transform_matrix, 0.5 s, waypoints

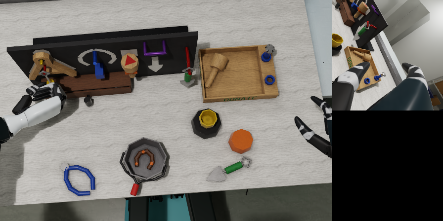R 443 -318 259, 76 63 -14, 48 -40 78, 58, tips -5 53 202, 1 123 199, -12 80 139, -35 88 135, -57 99 133. L 594 311 125, 94 -1 -35, -6 -99 -12, 19, tips -15 88 186, -7 160 172, 5 111 123, 28 117 119, 51 127 115. Camera 150 28 1231, 30 -2 -95, -6 -100 0
right matrix: -0.437 0.477 0.762 0.443 0.661 -0.404 0.632 -0.318 0.609 0.781 -0.138 0.259; gripper: 0.058; thumb: -0.005 0.053 0.202; index: 0.001 0.123 0.199; middle: -0.012 0.080 0.139; ring: -0.035 0.088 0.135; little: -0.057 0.099 0.133
left matrix: 0.341 -0.055 0.938 0.594 -0.135 -0.991 -0.009 0.311 0.930 -0.124 -0.346 0.125; gripper: 0.019; thumb: -0.015 0.088 0.186; index: -0.007 0.160 0.172; middle: 0.005 0.111 0.123; ring: 0.028 0.117 0.119; little: 0.051 0.127 0.115

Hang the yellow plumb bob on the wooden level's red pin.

right matrix: -0.438 0.477 0.762 0.443 0.661 -0.404 0.632 -0.318 0.610 0.781 -0.138 0.259; gripper: 0.062; thumb: -0.005 0.054 0.202
left matrix: 0.327 -0.054 0.943 0.606 -0.128 -0.992 -0.013 0.310 0.936 -0.117 -0.331 0.115; gripper: 0.000; index: -0.007 0.161 0.173
